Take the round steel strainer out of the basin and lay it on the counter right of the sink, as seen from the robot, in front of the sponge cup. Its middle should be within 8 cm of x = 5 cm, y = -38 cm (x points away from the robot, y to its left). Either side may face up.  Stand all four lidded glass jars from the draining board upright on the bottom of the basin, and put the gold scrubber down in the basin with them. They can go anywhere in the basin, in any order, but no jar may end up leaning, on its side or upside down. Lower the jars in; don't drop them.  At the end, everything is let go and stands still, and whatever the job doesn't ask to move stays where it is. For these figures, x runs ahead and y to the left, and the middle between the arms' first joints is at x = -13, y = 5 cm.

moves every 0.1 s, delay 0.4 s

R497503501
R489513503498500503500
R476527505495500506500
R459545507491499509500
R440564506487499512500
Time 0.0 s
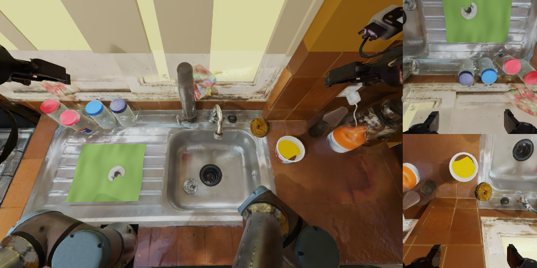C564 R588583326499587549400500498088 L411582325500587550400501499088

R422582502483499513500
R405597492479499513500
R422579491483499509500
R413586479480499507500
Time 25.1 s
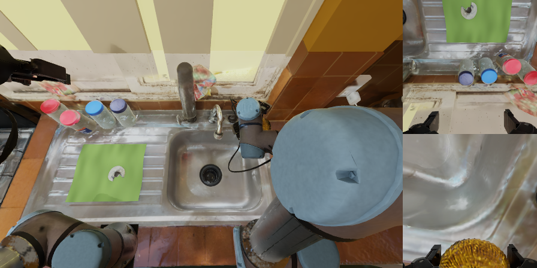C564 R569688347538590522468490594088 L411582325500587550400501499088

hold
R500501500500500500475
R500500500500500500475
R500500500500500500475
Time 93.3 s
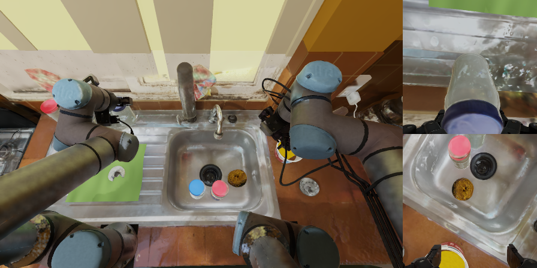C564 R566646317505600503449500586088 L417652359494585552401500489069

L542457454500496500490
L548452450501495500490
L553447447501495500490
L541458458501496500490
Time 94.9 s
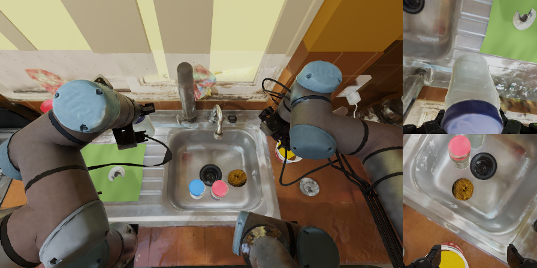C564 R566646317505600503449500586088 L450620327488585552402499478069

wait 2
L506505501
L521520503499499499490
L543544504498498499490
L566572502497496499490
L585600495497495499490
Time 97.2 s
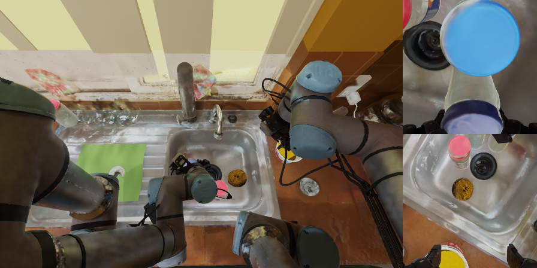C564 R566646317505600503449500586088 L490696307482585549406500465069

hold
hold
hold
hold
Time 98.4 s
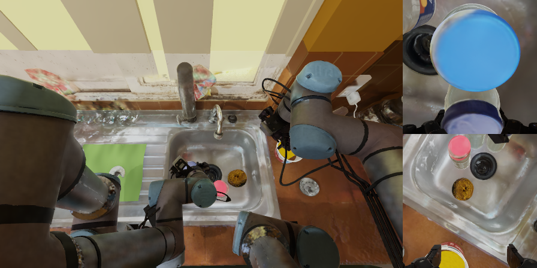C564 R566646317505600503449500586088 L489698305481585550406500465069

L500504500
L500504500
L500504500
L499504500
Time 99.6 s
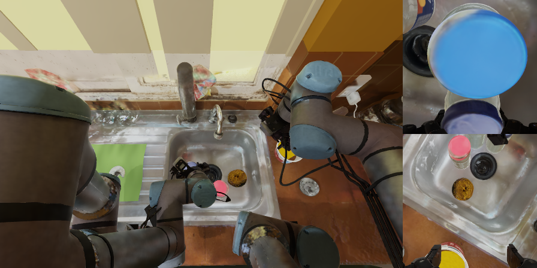C564 R566646317505600503449500586088 L490701306481584550406500465069

L500497500
L501497500
L501499500500500500519
L501501500500500500519
L501501500500500500519
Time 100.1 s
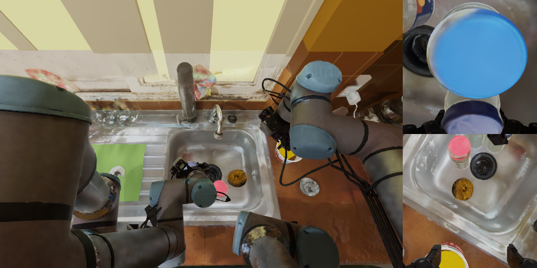C564 R566646317505600503449500586088 L489701306481585550406500465069

L500501500500500500519
L501501500500500500519
L500501500500500500505
hold
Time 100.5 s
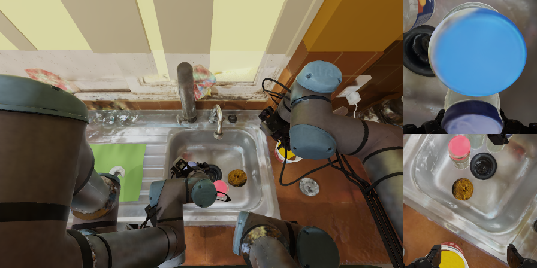C564 R566646317505600503449500586088 L490700306481585550406500465069

hold
hold
L500493500
L500486500
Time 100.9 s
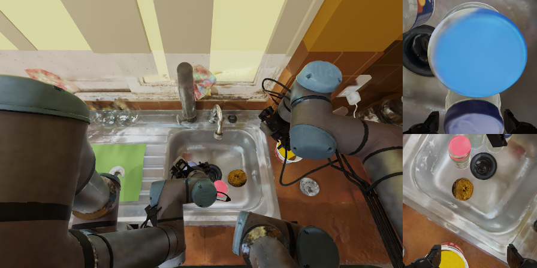C564 R566646317505600503449500586088 L490701306481585550406500465087

L499470500
L497456500
L483444503500502499500
L469436505499504499500
L452436508499507499500
L437439510498509500500
L428443511498510500500
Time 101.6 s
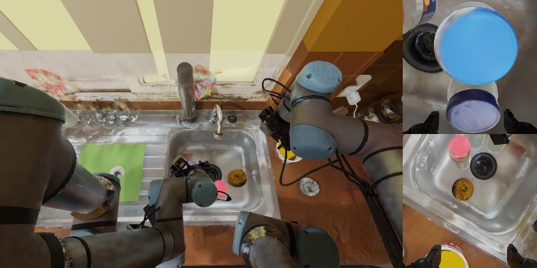C564 R566646317505600503449500586088 L489695306481585550406500465087

L442459509499508500500
L440460509498508500500
L438460509498509500500
L432456510498510500500
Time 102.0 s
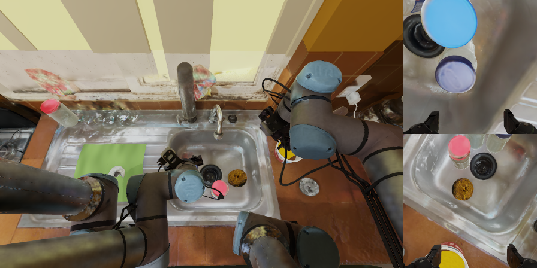C564 R566646317505600503449500586088 L482681307484585550405500468087

L426453511498510500500
L423451511498511500500
L440462508498508500500
L440461508498508499500
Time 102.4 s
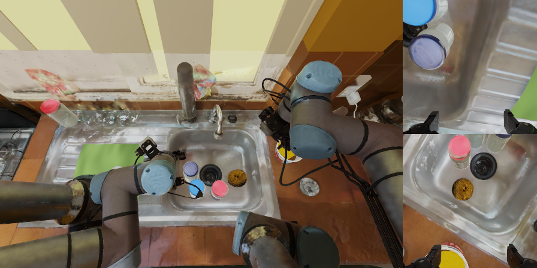C564 R566646317505600503449500586088 L465669310488586550403500476087

L438459509498509499500
L432455510498510499500
L427450511498511500500
L443460509499508500500
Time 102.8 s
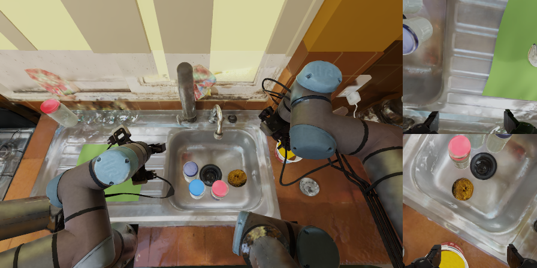C564 R566646317505600503449500586088 L448658313492587549401500484087

L449464508500507500500
L455468507500506500500
L467477505500505500500
L477484503500504500500
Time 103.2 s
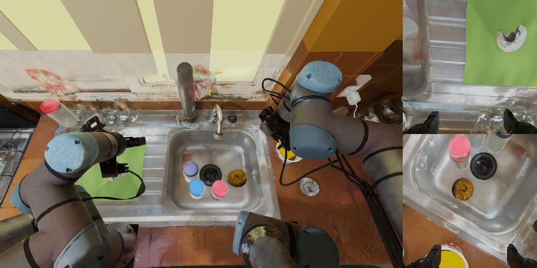C564 R566646317505600503449500586088 L433648316496588547400500492087

L487491502
L494495501
L497497500
hold
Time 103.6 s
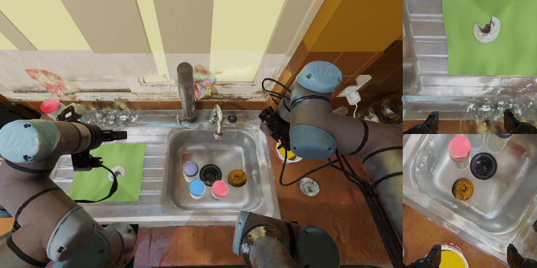C564 R566646317505600503449500586088 L422640317498588547400500497087

hold
hold
hold
L499499502
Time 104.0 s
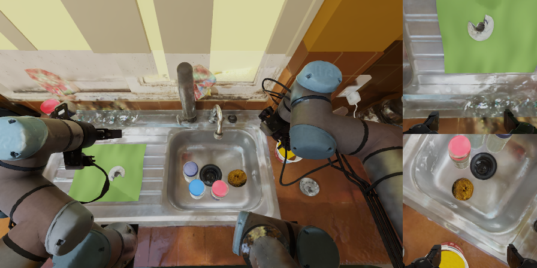C564 R566646317505600503449500586088 L419638318499588547400500499087

L496496508499499500500
L489492518498499500500
L479488532497499500500
L467485547496500500500
L451486561496500500500
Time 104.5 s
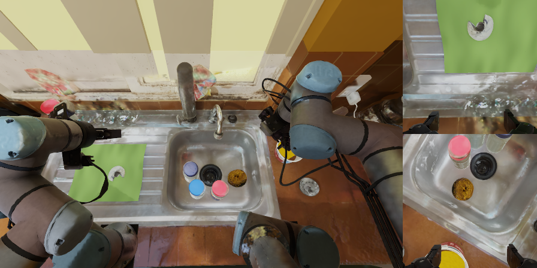C564 R566646317505600503449500586088 L419638318499588547400500499087

L432491573496500500500
L411499581
L389510584499500499500
L407512564
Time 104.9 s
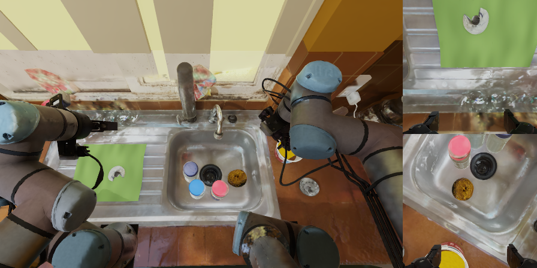C564 R566646317505600503449500586088 L415635324499589545400500499087

L394521558
L383529549502500500500
L406525536
L396530530503500500500
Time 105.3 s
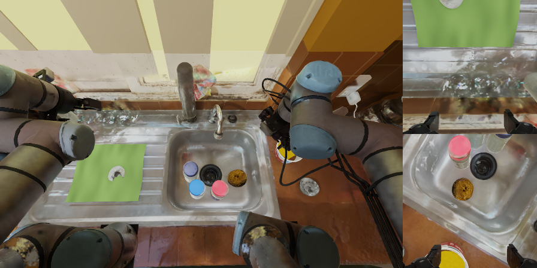C564 R566646317505600503449500586088 L397634343499590543400500499087

L397533522503500500500
L401534515504500501500
L418529509503500501500
L443521505
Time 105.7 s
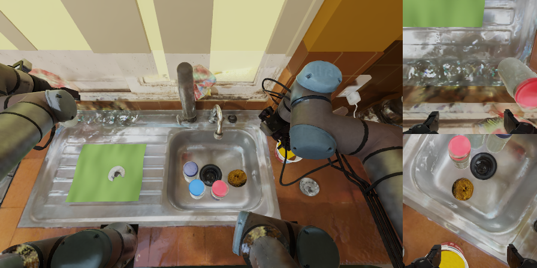C564 R566646317505600503449500586088 L372639355500590544400500499087

L465514502
L482508501
L491505500
L496503500
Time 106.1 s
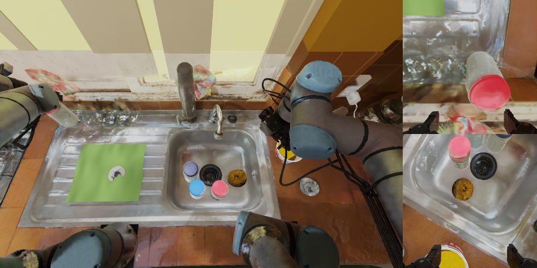C564 R566646317505600503449500586088 L349646360499589546400500499087

L498502500
hold
hold
hold
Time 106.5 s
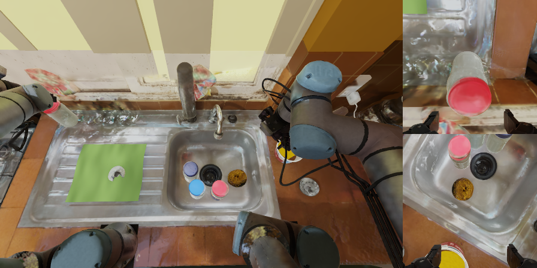C564 R566646317505600503449500586088 L343648360499588547400500499087

hold
L501505501
L502509501
L502513501
L502516501
L502516501
L502515501
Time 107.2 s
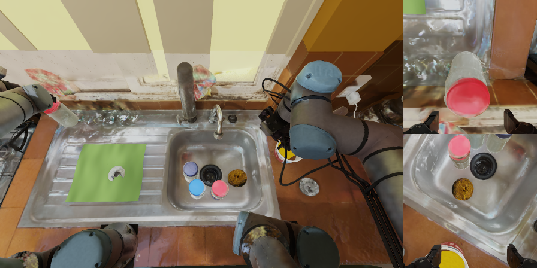C564 R566646317505600503449500586088 L342649360499588547400500499087

L502514501
L501513500
L501512500
L501511500
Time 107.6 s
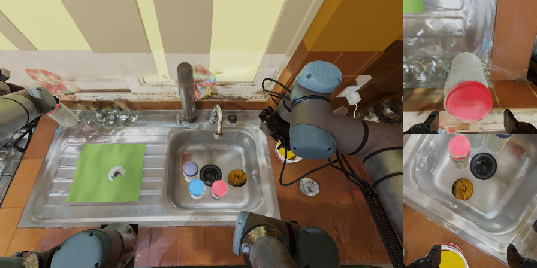C564 R566646317505600503449500586088 L343652360499588547400500499087

L501510500
L501509500
L501508500
L501507500
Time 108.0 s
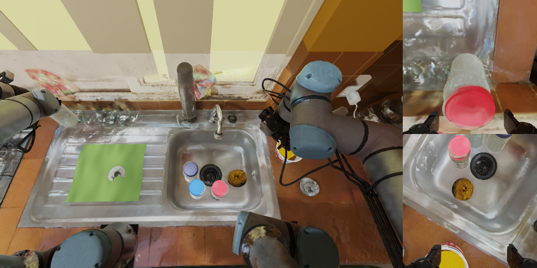C564 R566646317505600503449500586088 L343655361499588547400500499087

L501507500
L501506500
L501506500
L501506500
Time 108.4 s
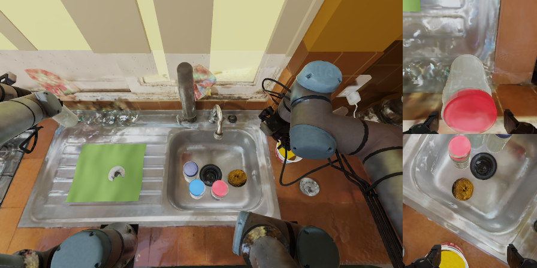C564 R566646317505600503449500586088 L343657361499588547400500499087

L501506499
L501505499
L501505499
L501505500
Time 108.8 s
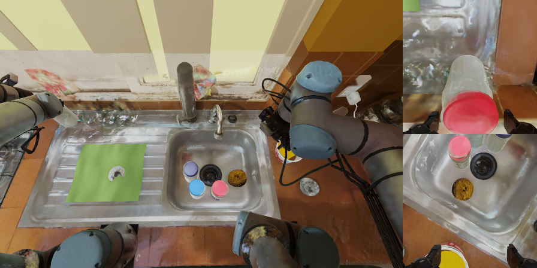C564 R566646317505600503449500586088 L343658361499588547400500499087

L501505500
L501505500
L501505500
L501505499
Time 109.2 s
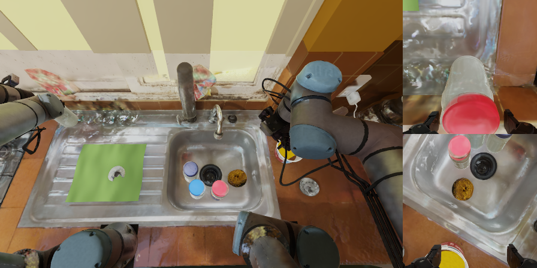C564 R566646317505600503449500586088 L343659361499588547400500499087

L501504499
L501503499
L501502499
hold
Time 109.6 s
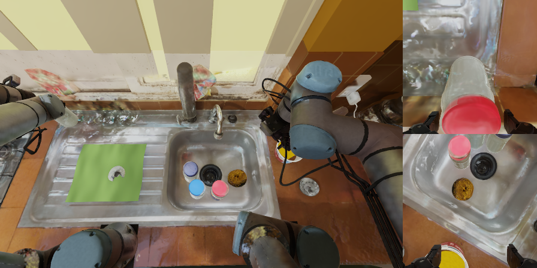C564 R566646317505600503449500586088 L343660361499588547400500499087

hold
L500500500500500500460
L500500500500500500460
L500499500500500500460
hold
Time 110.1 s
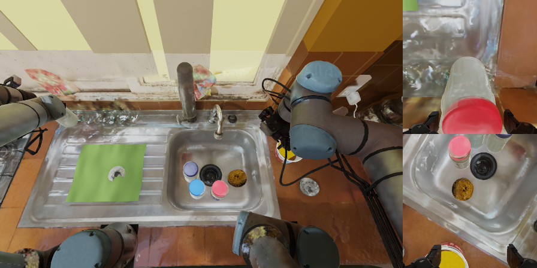C564 R566646317505600503449500586088 L343661361499588547400500499087

L500499500500500500460
L500500500500500500460
L500500500500500500460
L500494498500500500460
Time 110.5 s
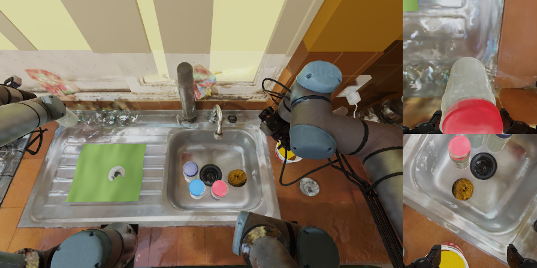C564 R566646317505600503449500586088 L343661361499588547400500499076

L500488497
L506476492
L511465488
L524456480
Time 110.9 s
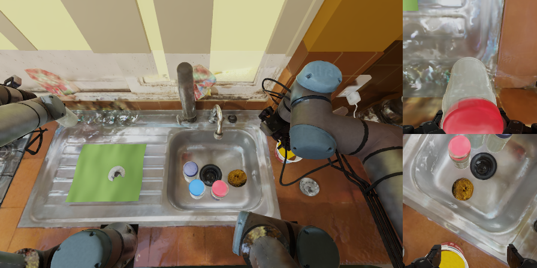C564 R566646317505600503449500586088 L343661361499588547400500499072

L536452472
L541455470
L541459470
L531471477
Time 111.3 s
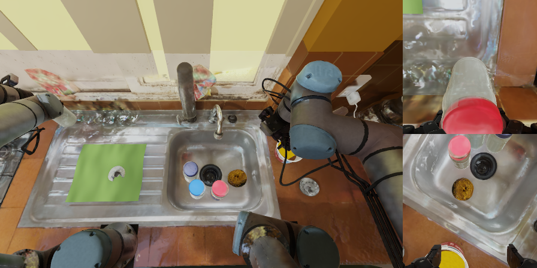C564 R566646317505600503449500586088 L344657360499588547400500499072

L521481485
L511489491
L506494496
L503497498
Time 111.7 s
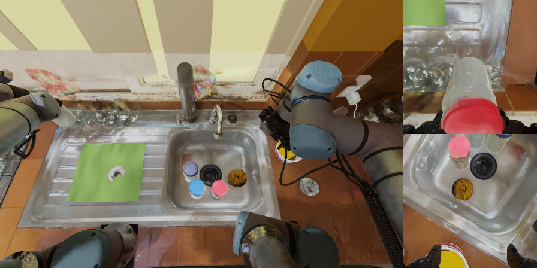C564 R566646317505600503449500586088 L353646353499588547400500499072

L501498499
hold
hold
hold
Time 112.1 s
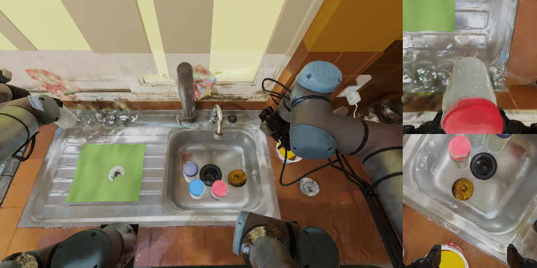C564 R566646317505600503449500586088 L357643350499588547400500499072

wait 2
L503500501
L515501505499501500490
L533501510499503500490
L555502514499505499490
L577503517498508499490
L598505517498510499490
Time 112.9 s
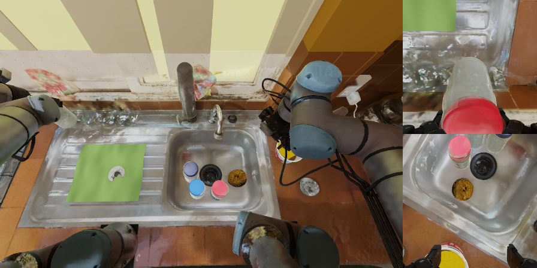C564 R566646317505600503449500586088 L358642350499588547400500499072

L617506515498512500490
L632507509498514500490
L605506504499511500490
L611506498499512501490
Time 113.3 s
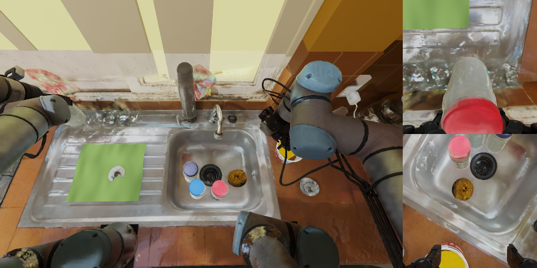C564 R566646317505600503449500586088 L369643353501589546400500503072

L617506490499513501490
L630507481500514501490
L604506482500512500490
L607507473500512500490
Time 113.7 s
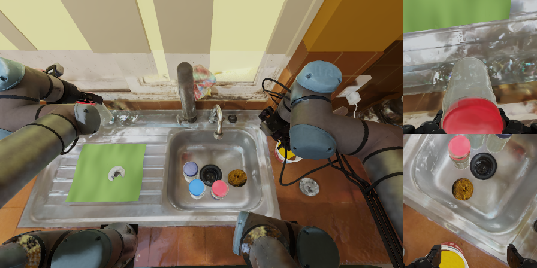C564 R566646317505600503449500586088 L397644356506590544401500513072

L607508465501513500490
L612509457501514500490
L613510449501515500490
L606510445502515500490
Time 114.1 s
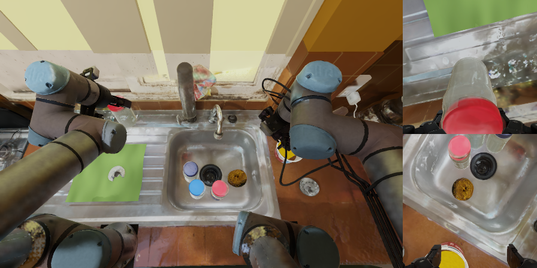C564 R566646317505600503449500586088 L425646353510590543403500523072

L596509444502515499490
L582509445502513499490
L568508451502511499490
L553506459502509499490
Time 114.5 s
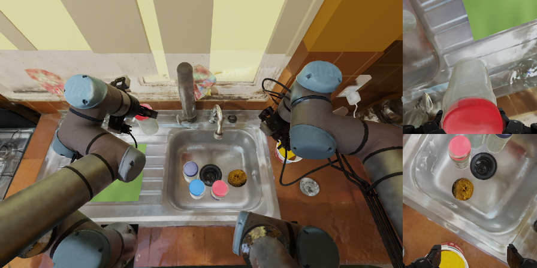C564 R566646317505600503449500586088 L451648344515590542406500534072

L537504469501507499490
L523503480501504499490
L513502489
L507501494
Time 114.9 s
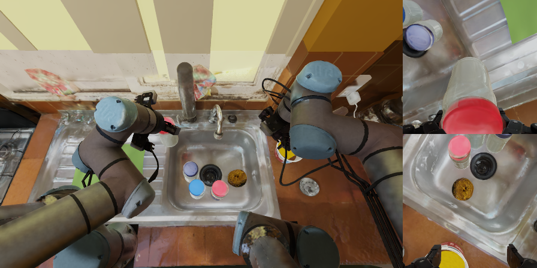C564 R566646317505600503449500586088 L470649332520589541410500544072

L504500497
L502500499
hold
hold
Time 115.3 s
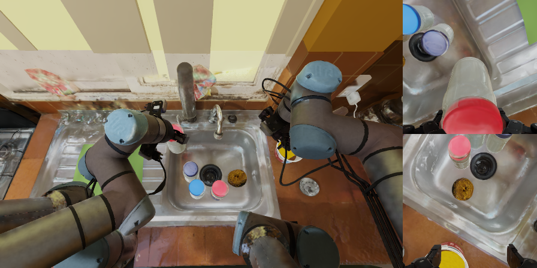C564 R566646317505600503449500586088 L479651325522588541412500548072

hold
L502503501
L507511504
L515524508
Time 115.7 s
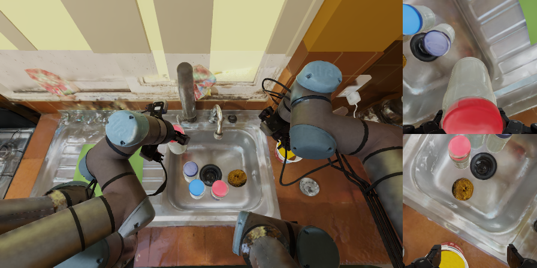C564 R566646317505600503449500586088 L480651324523588541413500548072

L523539511
L529555513
L533569513
L532580511
L529586508
L523588504
